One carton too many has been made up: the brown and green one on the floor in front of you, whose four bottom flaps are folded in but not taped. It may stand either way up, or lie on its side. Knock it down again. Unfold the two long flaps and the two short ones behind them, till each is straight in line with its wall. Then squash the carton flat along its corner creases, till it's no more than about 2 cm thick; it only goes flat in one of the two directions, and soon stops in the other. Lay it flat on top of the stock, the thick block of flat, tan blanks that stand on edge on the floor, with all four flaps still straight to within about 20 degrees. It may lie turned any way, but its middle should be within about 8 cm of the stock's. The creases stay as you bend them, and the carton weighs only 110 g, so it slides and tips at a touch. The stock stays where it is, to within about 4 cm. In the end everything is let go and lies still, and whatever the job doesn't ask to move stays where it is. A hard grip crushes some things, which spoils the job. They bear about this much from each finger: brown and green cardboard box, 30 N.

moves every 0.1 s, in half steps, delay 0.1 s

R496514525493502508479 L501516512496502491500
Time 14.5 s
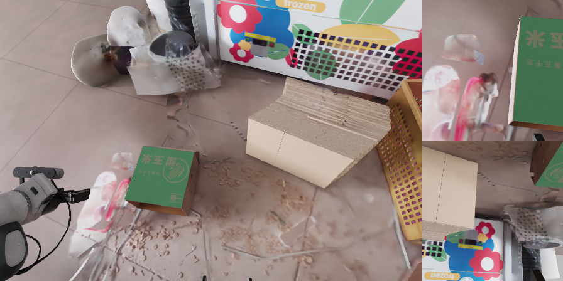C560 R490645250506554584400501507089e585667206 L368681310502588547600501492089e379630160

R493530552487502517479 L502530523491504481500
R489542577482504523483e507532554 L502544533487506472500
R491536569485502521494e506530560 L506536535490508475500
R487540571485500523480 L509534543491508474493
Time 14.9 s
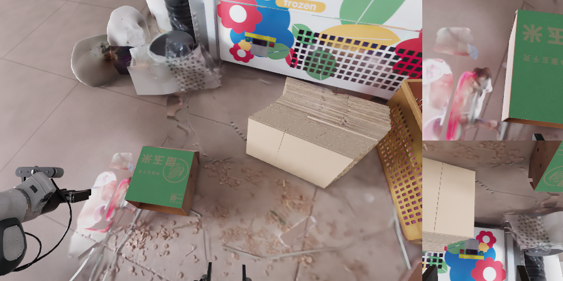C560 R490649257505560580401496510069e586668209 L367687311511590542599492492089e377627164

R483542572484500526479 L511532549490508473493
R481546583482502530483 L511536552489510468495
R487538567486502525494e505550544 L506526545491508474500
R485540568484502526480e505556541 L505530548491508474500
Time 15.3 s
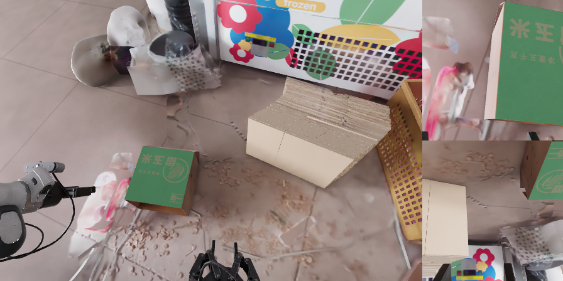C560 R488655268500567574402486512048e586673216 L368693315524590536597479489082e371619173

R483542569486500528480 L505532551491508474500
R479548580482502530480 L506536552490508470500
R487540564486502525491e508538432 L503528545492506476500
R492544563486504525480e505526405 L503530548491506477493
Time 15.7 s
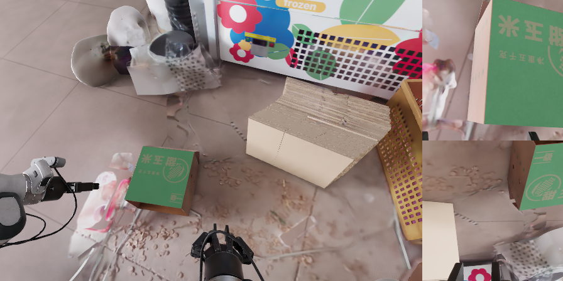C560 R485661278491573568404475514028e587678215 L368698320536588530593466488082e365614184

R494546566486506525480 L502532550491506474493
R494554576483506525483 L503538552488508469495
R495542558489502518494 L502530540490508475500
R487546557487498519493e495500449 L501532542488508477500
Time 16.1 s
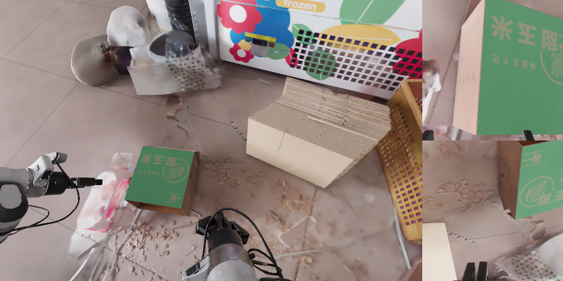C560 R485668287486577562409466521007e587680206 L368704325548584525588454488075e361609197

R480552557487498522493e495492452 L505532544488510474500
R482562567485502523495 L505536548488510469500
R492550553489502515500 L501528539489508478500
R486554552486502515500e491462457 L496532542489508478493
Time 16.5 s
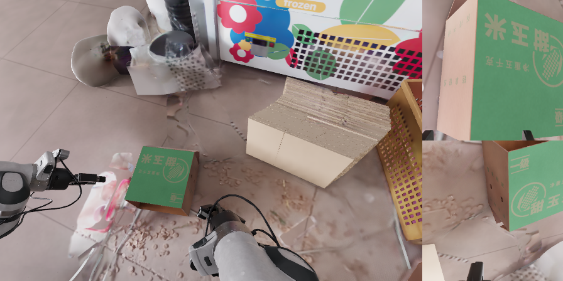C560 R482676294477579556413457525000e587681201 L369710329559578519581442488075e360607212

R479558553486500518500e489452461 L500532544487510475493
R479570563483502520500 L501538549486510471495
R491558551487504512500 L496532542490508480500
R487562549487502512500e486436473 L494540546489508481500
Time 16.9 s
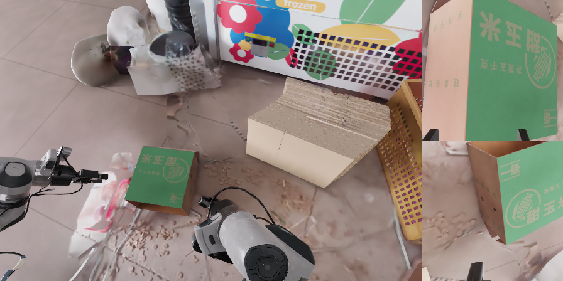C560 R479684301469581550418450530000e586677197 L370715333570570513571431490068e364606230

R481564549487502517500e485432483 L498540548489510478500
R480576557484504519500 L498542551488510474500
R490564547487504512500 L492538543490508480500
R487566547486504515500 L490544544490508480487
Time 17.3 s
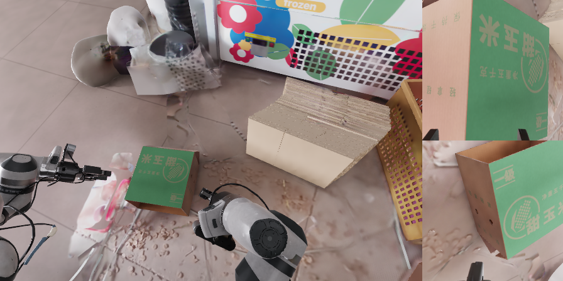C560 R476694307461581544424445534000e585672196 L371720338578562507562422492068e370611249

R483566552486504518500e494448529 L493544545490510475487
R478574558484504522500e496452545 L495544548489510471490
R482560550487504517500 L495538541491508477500
R482564553486504515500 L496544542491508477500
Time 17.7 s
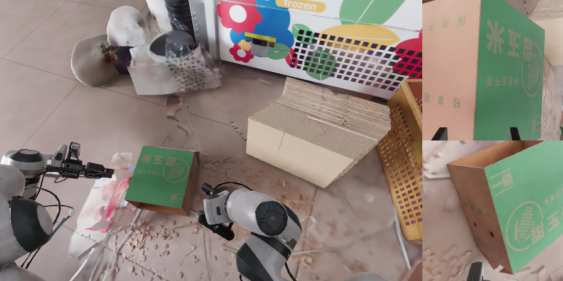C560 R474703312454580538430441540000e585669200 L370726343585553501553415495055e372620267

R476566555486504518500 L502544543490510475500
R472576560483504520500 L505544548489510471500
R477560549486502518500 L502536540492508476500
R476560552486504518500 L505540538491508474500
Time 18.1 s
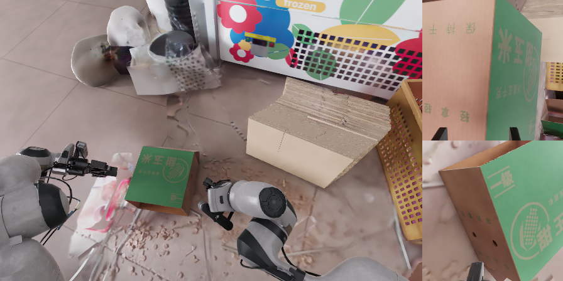C560 R471713318447579532436438546000e585667207 L371733347590543496543410499055e370631279

R473562554485504521500 L510538535489508471500
R472574560484506522500 L515538538489510468500
R477560549489504518500 L511530532491508474500
R475562550487504519500 L515530531488508474500
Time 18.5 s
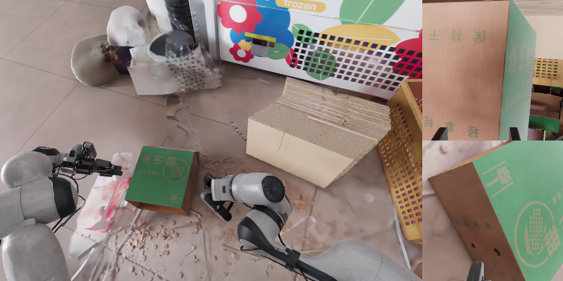C560 R468723324441576527443437553000e586670216 L373740351595530491531405502055e365643288

R472562553487504522500e496532572 L521528529487508472500
R470570557483504525500e493542579 L528530532485508469500
R473556547488502521500 L522524526488506474500
R468558548487502522500 L523530525487506472500
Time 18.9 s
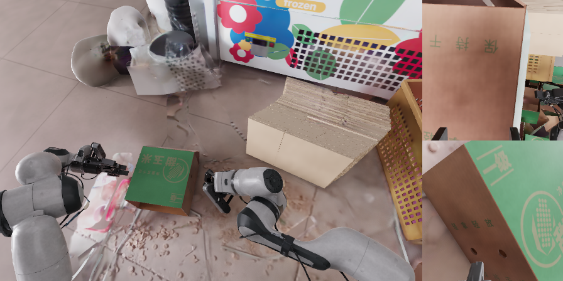C560 R466733330435573523450437559000e585674225 L377745353597518486519402506055e361654293

R465558550486500525500 L526532526486506471500
R464564553484500529500e486560569 L530532528485506469500
R467554546487500527500e486548559 L526526526488506474500
R469550542490500524500 L514516519493506483500
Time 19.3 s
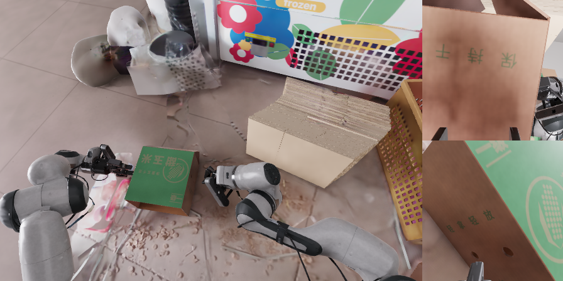C560 R463742336429568518458438566000e584679233 L382751355598505483507401512055e357665296

R471542538493500520500 L503502515495504489500
R475536533494500519500 L497488512498502494500
R475532530496500518500e487528539 L494482512
R477526527497500517500e487516537 L495482511
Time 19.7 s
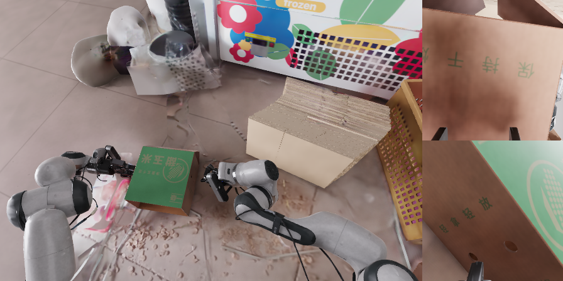C560 R461748340425564516463438569000e583683239 L383753356598502481504401513055e355671297

R480522524498498514500 L499484508
R484520522497498510500 L499488506
R485518521499498508500e488502528 L501494504
R484518519499498508500e488502528
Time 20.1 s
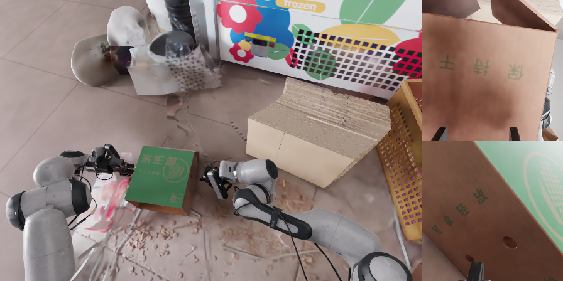C560 R460751342422561514466439571000e581685242 L382751357598500481503401513055e355672297

R486520518499500508500
R489518515
R492514513
R493508510e493494515
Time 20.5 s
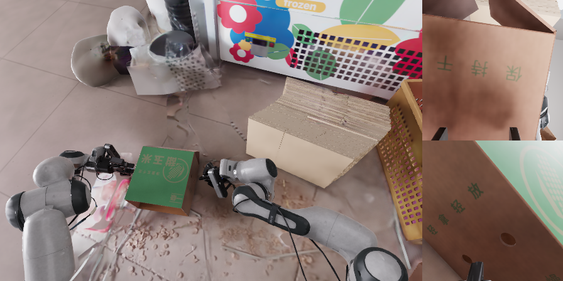C560 R459753343420559514468439573000e581685244 L382751357598500482502401514055e355672297

R493506508e494494512
R493506508
R495508506
R496508505
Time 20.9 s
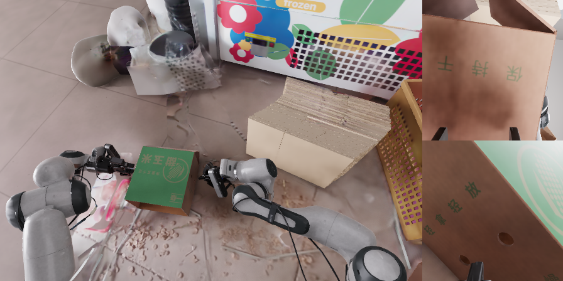C560 R458753344419557514469438572000e580685245 L382751357598500482502401514055e355672297

R498506504
hold
hold
hold
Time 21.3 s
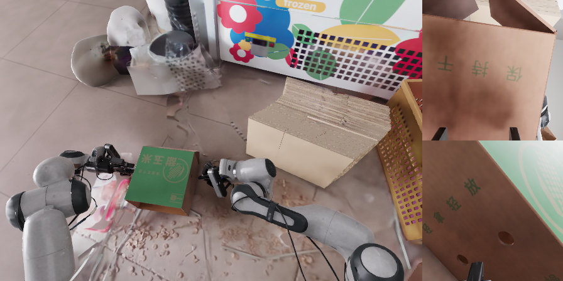C560 R458754345419558514468438572000e580685246 L382751357598500482502401514055e355672297

hold
hold
hold
hold
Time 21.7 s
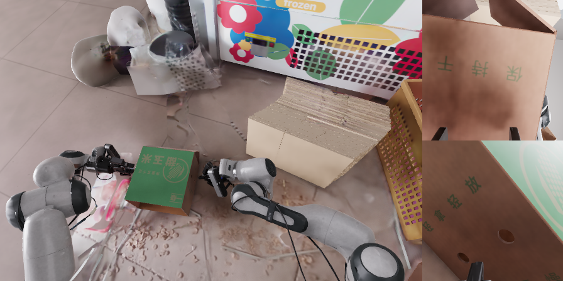C560 R458754345420558514468438572000e579684247 L382751357598500482502401514055e355672297

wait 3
R489500508 L511500505
R480500517 L520498510
R475502523 L528498514
R476502528 L529498516
R478504528e480490537 L529502516
R485504523e482488530 L521504515
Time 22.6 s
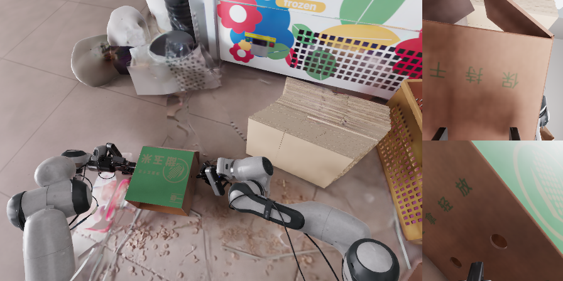C560 R454754347419557514468438571000e578684250 L385750359598498481501401513055e355672298

R487504519 L520506510
R489504513 L519508509
R488504511 L522508506
R487504509 L524508505
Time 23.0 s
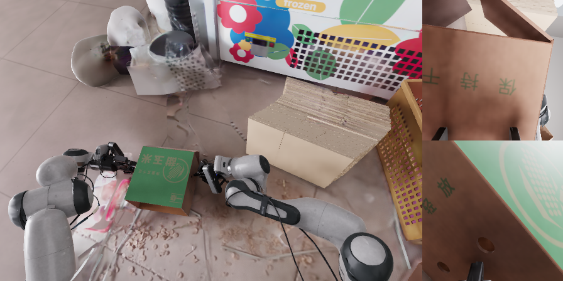C560 R452754348419557514469438572000e576683253 L387750359598498480500401513055e356672298

R491504509 L521508505499496506500
R496504508e491484514 L516508505499496506500
R498504507e491486511 L515508504499496506500
R498504507 L515508504499496506500
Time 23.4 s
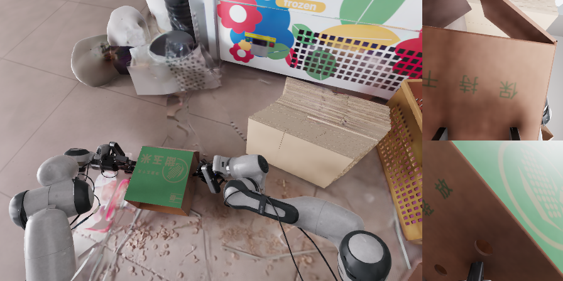C560 R451754349419557514469438572000e575682254 L388750359598498480500401513055e357672298

R496504505 L515508504499496506500
R496504505 L515508504499496506500
R496504505 L515506504498496504500
R496502505 L514504502
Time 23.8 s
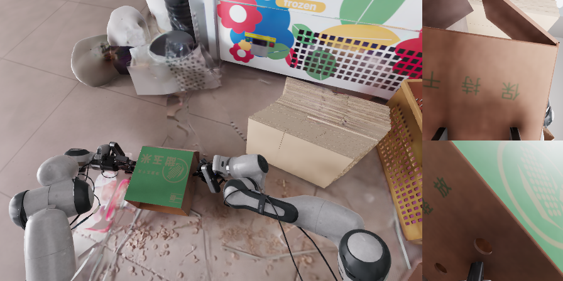C560 R451754349420558514468438572000e575681254 L388750359598499481501401514055e357671298

R495502504 L514504502
R495502504 L511504502
R492502503 L511504502
R492502503 L511502502
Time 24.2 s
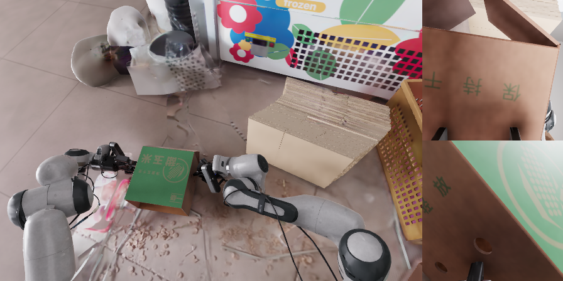C560 R452754349420558514468438572000e575680254 L388750359598500482502401514055e357670298

R492502503 L511502502
R494502502 L511502502
R494502502 L511502502
R494502502 L511502502
R494502502 L511502502
R494502502 L511502502
R494502502 L511502502
R490502503 L516502501
R486502505 L517502500
R485486503501498502500 L518488497507500500500
R486470501 L518472497513500498500
R484442499 L517444490528500494500
R482414493500496503500 L514416482543500491500
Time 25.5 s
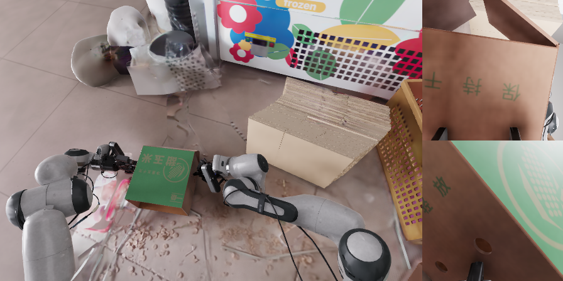C560 R452753350420559515467438571000e575679254 L389749360599501484503401511055e358666297

R479400485498494504500 L511406475552500489500
R478400474497492502500 L511408467555502487500
R478412464495492504500 L512418462556502489500
R479420458494492505500 L512428459556502489500
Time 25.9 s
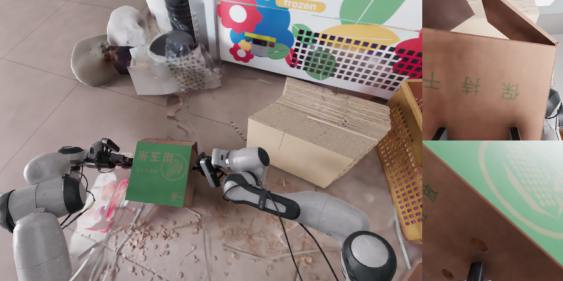C560 R452742352421559515466436569000e575675253 L389737360599501486499401485055e358657294

R479430458494492505500 L512436459557502490500
R479434458494494505500 L513440461557502490500
R479440458494494505500 L512446462557504490500
R478442457492494506500 L512450462556504492500
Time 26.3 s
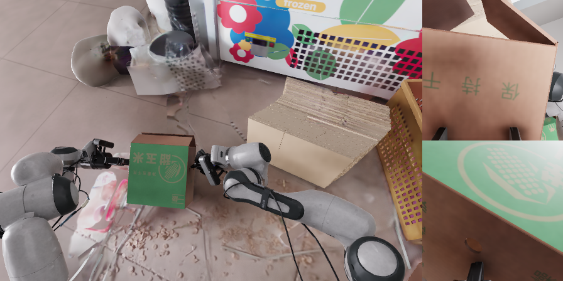C560 R452735351420559514465436568000e575672251 L388730357599501489496409459055e359649291

R478448457492492506500 L512456462556504492500
R478454457494492505500 L510460463557504490500
R477460458494492505500 L510468463557504490500
R475464456494492505500 L508474464557504490500
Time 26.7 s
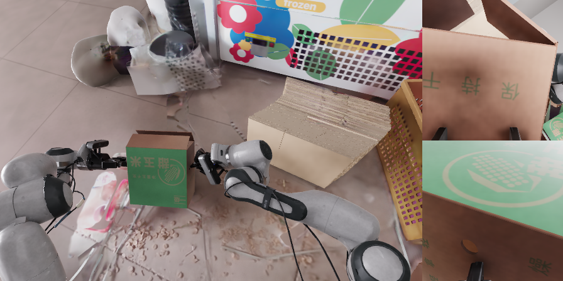C560 R452731349420559512464436568000e576671250 L388726354600502490495423436055e359644288

R475472456494492505500 L508480464557504490500
R475478456494492505500 L510484466557504490500
R477486458494492505500 L510492466559504492500
R477492458494492505500 L511498467559504492500
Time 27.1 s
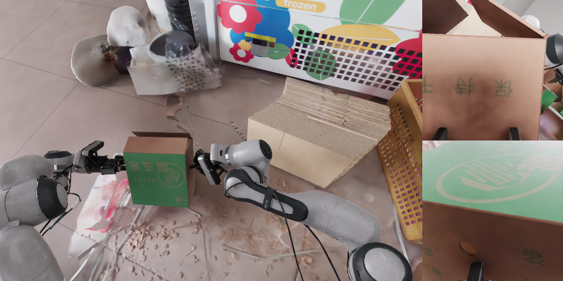C560 R452730348420559511463437568000e576670249 L388726351600502493495443418055e358641286

R477502458494492505500 L511504467559504492500
R478510457494490505500 L512510466559504492500
R478522457495490504500 L511522467555504494500
R477530458495490504500 L511528467546506496500
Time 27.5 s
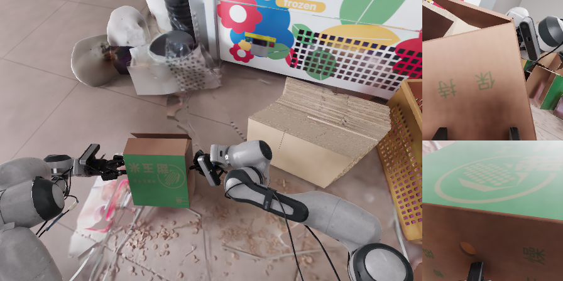C560 R452730347420559510462437568000e577671249 L388727349600500495495467406055e357640284

R475536459496490505500 L510534470538506497500
R475538459496490505500 L510536473532506499500
R473530463496490505500 L508532477523506501500
R474526467496492505500 L509534481514508502500
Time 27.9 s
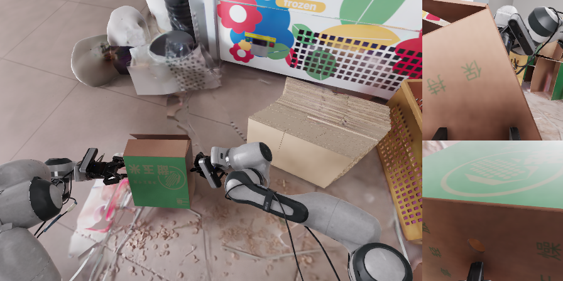C560 R452734345420559509461438568000e577671249 L388729347600499496496482402055e356640284

R475526469496492505500 L508536484508508501500
R473522470496492505500 L508536484506508501500
R473524470496492505500 L508538484504508502500
R474524472498492504500 L507542485501508502500
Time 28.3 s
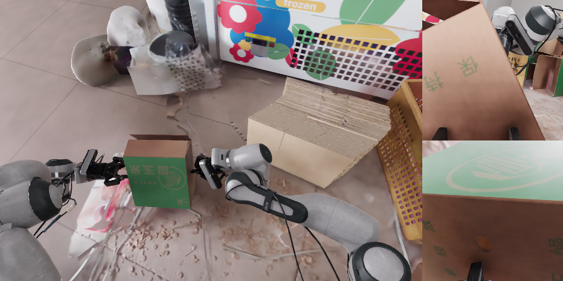C560 R452736345420559508461438568000e577672249 L388730347600499497496485401055e356640284

R473522473498492504500e500524507 L507542485501508502500
R473518473498492504500 L507540485501508502500
R474514474498494504500 L508538487501508502500
R474512474498494504500 L508536487501510502500
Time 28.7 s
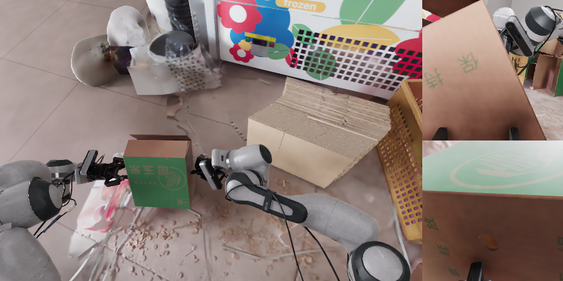C560 R452737345420559508461438568000e577672249 L388731346600499497497485401055e356640284

R474512474498494504500 L508536487501510502500
R474512474498494504500 L508536487502510503500
R474512474498494504500 L506536488502508503500
R474510474498494504500 L506536488502508503500
R474510474498494504500 L506536488501508502500
R474510474496494505500 L506536488501510502500
R474510474496494505500 L506536488501508502500
R474510474496494505500 L506536488501508502500
R474510474496494505500 L506536488502510503500
R476510480496494505500 L505532484504510502500
R479510485498494504500 L506526478504510502500
R479512468498494504500 L503524460508510501500
R481512450496494505500 L502520442511510502500
R478516429496494505500 L501522420513510501500
R478518415498494504500 L499522407514510502500
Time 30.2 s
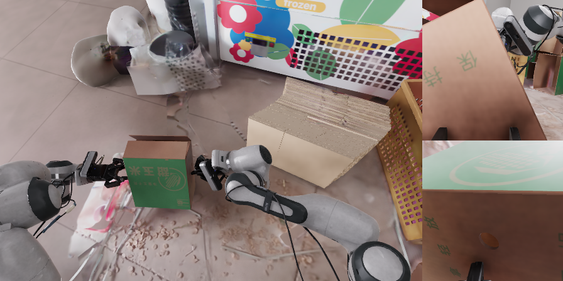C560 R452738342419559507461438568000e577673248 L388731343600499496496489401055e355639283

R477520408498494504500 L500524401514508502500
R477522408 L501524403513508501500e482478476
R480518425 L502518424510508500500e482482479
R482516434 L504516435510508500500
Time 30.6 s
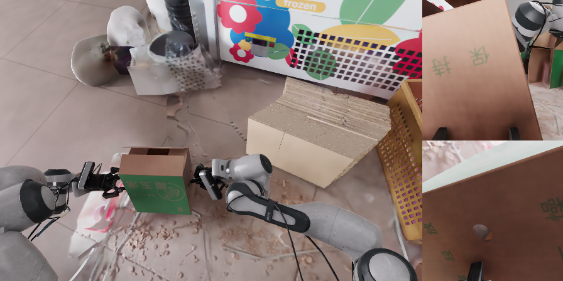C560 R451740333418558506461438568000e579672244 L387734332600500496496494400055e354637281

R482514441 L504512445510508500500
R483514446 L505510449510508500500
R483510453 L505506459507508500500
R484510457 L506504464507508500500e477494485
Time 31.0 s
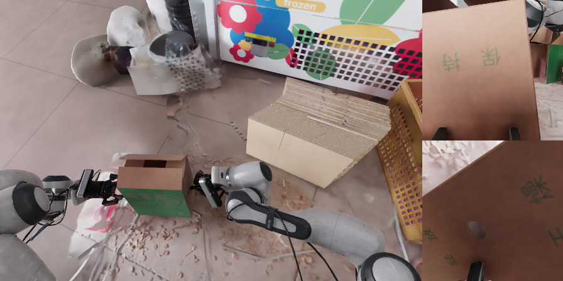C560 R450742328419558505461438568000e580672241 L386737326600500496496497400055e351636279

R483508460 L505504466506508498500e473494483
R483506463 L506504468506508498500
R483506463 L505502469506508498500
R484506465 L506502471506508498500
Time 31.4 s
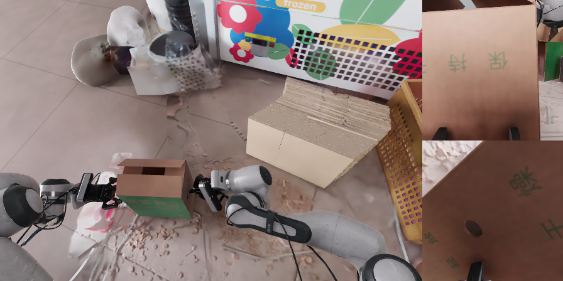C560 R450744325419558505460439568000e581671240 L386738323600501496496498400055e348635277

R484506465 L506502471506508498500e478498487
R485502469 L506498478506508498500e479498485
R485500476 L507496482506506498500
R486496481 L508494487506506498500
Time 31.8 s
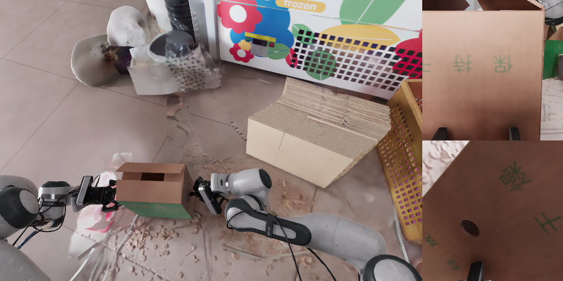C560 R450745323419558505460439568000e581671240 L386739321600501496496499400055e347635276

R486496481 L506492488506508498500
R484494482 L506492488505508496500
R485494483 L506492488503508498500
R485494483 L506492488503508498500
R485494483 L506492488503508498500
R485494483 L506492488503508498500
R485494483 L506492488503508498500
R485494483 L506492488503508498500
R485494483 L506492488503508498500
R485494483 L506492488503508498500
R513494488 L478490497503508498500
R544494493 L450490502503508498500
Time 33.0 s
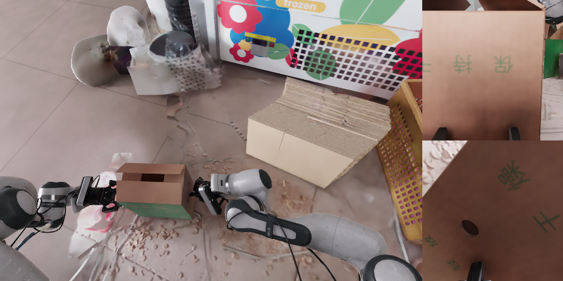C560 R450745323419558505460439568000e581670239 L386739321600501496496500400055e346635276

R544494493 L450490502503508498500
R556482472512494499500 L441468511498496504500e468486466
R557466449522490499500 L436446514491484509500e479456441
R556452424529484496500 L436424514485472516495
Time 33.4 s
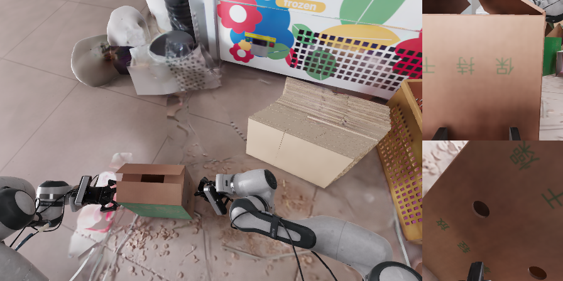C560 R457746322420559507459437565000e583670232 L383738322600503496496498400055e345632273

R557444409532482494500 L438408510481464521495
R545452423525486494500 L456418507486470518500
R544454421527486493500 L463414507487468519500
R544456418530484490500 L465414510485464521500
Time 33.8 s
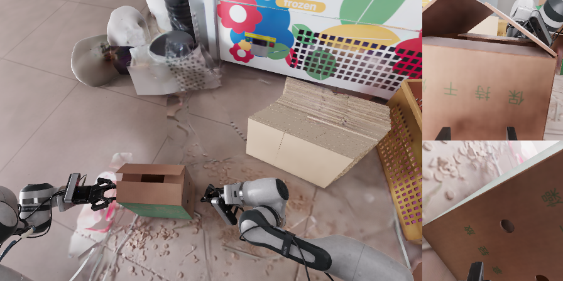C560 R464740313421560510453430554000e585669217 L378729323599513509510490401050e348622262

R534464431524486492500 L467430509489470515500
R524472448516492495500e502526404 L464420509487466517495
R512480466509494496500 L462414513485464521495
R502484479506496498500 L459404515482458523494
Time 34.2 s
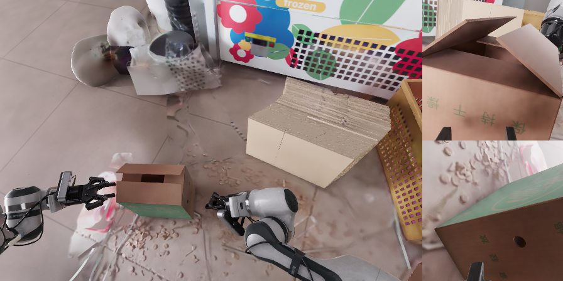C560 R468737307422562512449427545000e586668206 L376721324595523521525484405045e356613248

R499484486504496499500 L459392515482456526500
R501486487 L461384514482454526491
R501486487 L464378512482454526492
R502488489 L473382510482454526494
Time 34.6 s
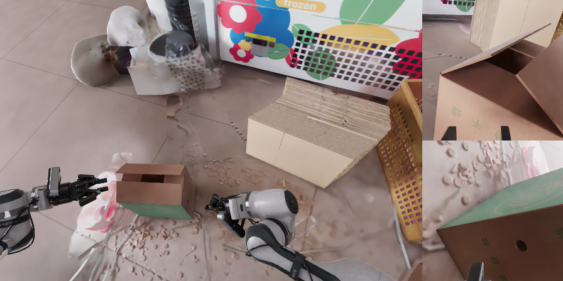C560 R468736306422562511448427543000e586670204 L372710327585540536546478414035e369606229

R502490493e503530478 L481386509483454525500
R502494496e503526483 L501402504483456525500
R500496497 L516414501483456525500
L536432496486454525500
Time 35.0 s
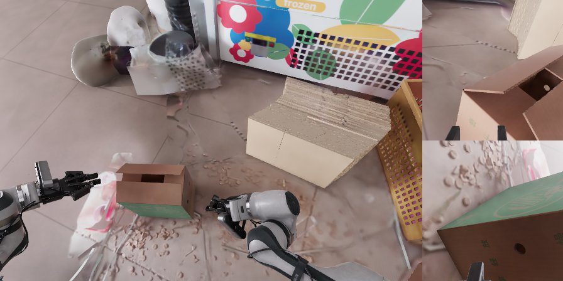C560 R468735305422562512448426542000e586673201 L372698328569555547567477429035e384606207

L551444492489452523500
R498504501 L568460488493454520500
R500506500 L579470482496458518500
R500506500 L573474484499464516500
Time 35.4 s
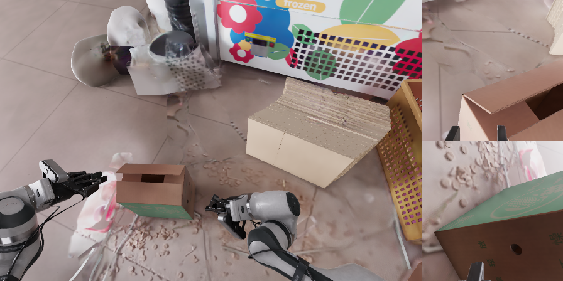C560 R468734305422561512449426543000e586674200 L381696327550567556583482447035e398614189

R500506500 L575476485499466513500
R500504500 L581478488499468513500
R500504500 L586478489498470511500
R500504500 L595478490498470511500
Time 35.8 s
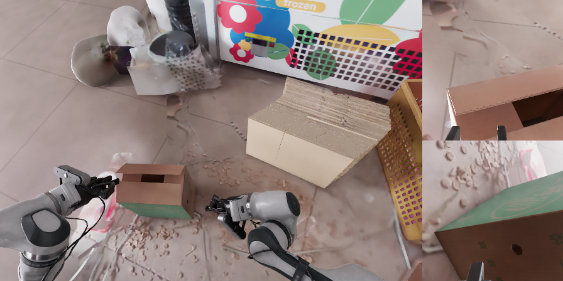C560 R468735305422561512449426543000e586674201 L391697324533572561592489463035e408626175

R501504502 L600478491498470511500
R501504502 L599480493500474510500
R501504502 L581480495499482506500
R502504503 L572484497498486504500
